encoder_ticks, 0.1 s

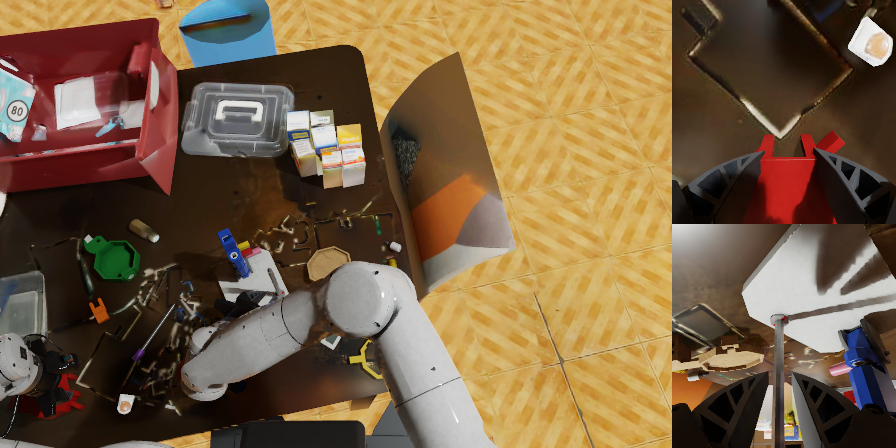R joints -2 -113 -34 -85 -26 49 86, 352 119 114, 62 -24 -74, 37 93 0, 20. L joints -69 -28 135 -101 -40 1 -25, 180 533 54, 0 0 -100, -92 -39 0, 48. Camera 69 -40 1194, 38 2 -92, 1 -100 -1
2029,764,1666,1085,1754,2601,3029,20,1258,1730,3585,896,1590,2055,1765,48

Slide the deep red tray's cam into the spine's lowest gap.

2029,764,1666,1085,1754,2601,3029,19,1246,1708,3599,885,1580,2045,1763,5
